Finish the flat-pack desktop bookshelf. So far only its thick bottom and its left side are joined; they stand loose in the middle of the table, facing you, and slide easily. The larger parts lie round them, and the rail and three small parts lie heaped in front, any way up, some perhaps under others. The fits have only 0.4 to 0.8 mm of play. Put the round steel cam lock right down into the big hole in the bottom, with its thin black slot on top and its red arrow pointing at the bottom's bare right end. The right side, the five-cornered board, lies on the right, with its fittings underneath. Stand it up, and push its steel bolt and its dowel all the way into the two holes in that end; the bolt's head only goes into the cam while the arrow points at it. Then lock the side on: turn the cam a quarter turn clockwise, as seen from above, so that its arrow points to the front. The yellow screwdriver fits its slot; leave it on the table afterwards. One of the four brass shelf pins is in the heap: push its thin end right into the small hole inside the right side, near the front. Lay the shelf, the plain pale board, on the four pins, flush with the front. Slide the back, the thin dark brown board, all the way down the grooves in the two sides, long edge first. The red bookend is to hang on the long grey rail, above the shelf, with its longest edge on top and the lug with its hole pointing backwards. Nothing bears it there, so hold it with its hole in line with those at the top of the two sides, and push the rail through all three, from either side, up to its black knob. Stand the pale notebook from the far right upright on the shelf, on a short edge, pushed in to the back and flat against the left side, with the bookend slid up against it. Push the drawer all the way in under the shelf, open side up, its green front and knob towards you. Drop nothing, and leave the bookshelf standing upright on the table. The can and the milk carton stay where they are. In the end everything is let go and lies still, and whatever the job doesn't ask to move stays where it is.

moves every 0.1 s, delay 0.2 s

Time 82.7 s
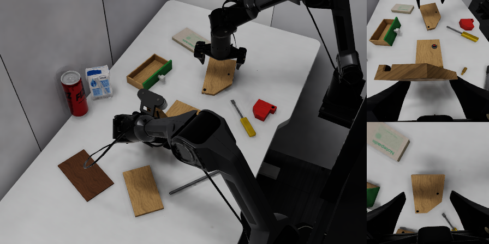C551 R530741506507595530597500477099 L487742441535575557586499448088

R501508502
R502515503501501500500
R501517504
R499519504
R498517503
R498515502
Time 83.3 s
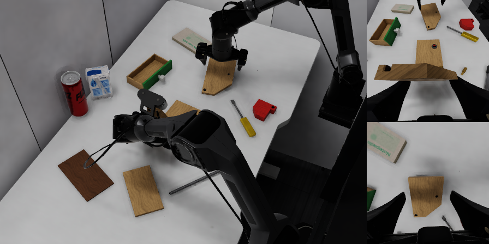C551 R532744507509595531597499476099 L487742441535575557586499448088

R497514502
R497511501
R497511501
R498512501
R498513502
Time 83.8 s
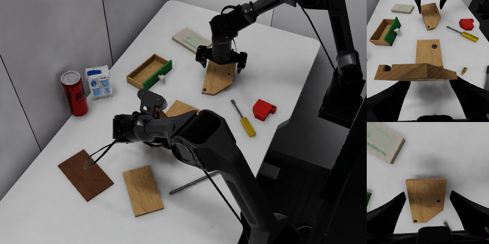C551 R532748508508595531597499476099 L487742441535575557586499448088

R498510501
R498507500
R498506499
R498506499
R497505499
